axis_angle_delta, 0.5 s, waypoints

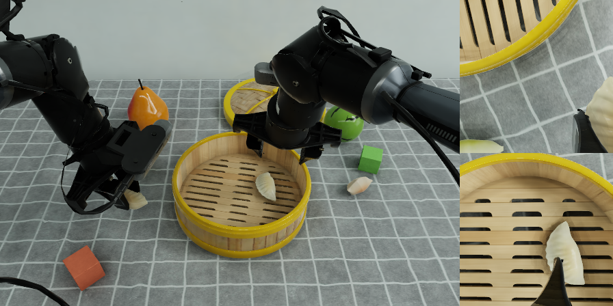R 449 -42 105, 37 -4 -93, -20 -98 -3, 55. L 387 188 78, 4 -19 -98, -93 34 -11, 23. Camera 16 41 503, 73 -1 -68, 0 -100 0

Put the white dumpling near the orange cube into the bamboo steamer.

right position: -0.2 -5.2 0.6; rotation: 0.30 0.02 -0.96 18.1; gripper: 5.6
left position: 1.1 -5.1 6.4; rotation: -0.31 -0.17 0.93 22.8; gripper: 0.0
